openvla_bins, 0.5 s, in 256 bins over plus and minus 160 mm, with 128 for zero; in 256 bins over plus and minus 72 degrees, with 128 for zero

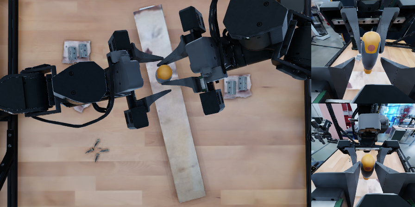R 20 -58 486, -88 22 43, -24 -97 2, 31. L 12 -58 523, 90 -20 39, 23 97 -2, 63. Camera 750, 0 -2 -100

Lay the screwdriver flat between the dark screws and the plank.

128 128 128 128 128 128 58 130 129 128 128 127 128 56
